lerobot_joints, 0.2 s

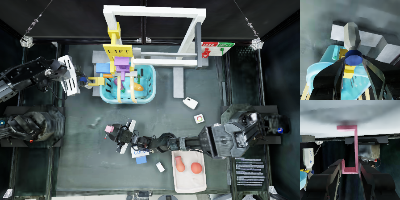R joints 10 40 9 -134 44 153, -16 151 68, 33 91 -25, -94 34 4, 25. L joints 46 -18 40 -6 56 -148, 191 253 150, 7 -22 -97, 96 28 0, 28. Camera 1 -1 899, 14 -3 -99, 0 -100 3
{"right_j1.pos": 10.1, "right_j2.pos": 40.4, "right_j3.pos": 8.5, "right_j4.pos": -133.9, "right_j5.pos": 43.6, "right_j6.pos": 153.2, "right_grip.pos": 41, "left_j1.pos": 45.6, "left_j2.pos": -17.9, "left_j3.pos": 39.5, "left_j4.pos": -6.2, "left_j5.pos": 56.2, "left_j6.pos": -148.2, "left_grip.pos": 46}

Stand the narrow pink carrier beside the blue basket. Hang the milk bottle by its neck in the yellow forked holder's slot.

{"right_j1.pos": 10.1, "right_j2.pos": 40.4, "right_j3.pos": 8.5, "right_j4.pos": -133.9, "right_j5.pos": 43.6, "right_j6.pos": 153.2, "right_grip.pos": 0, "left_j1.pos": 45.1, "left_j2.pos": -17.6, "left_j3.pos": 39.2, "left_j4.pos": -6.2, "left_j5.pos": 56.2, "left_j6.pos": -148.8, "left_grip.pos": 0}
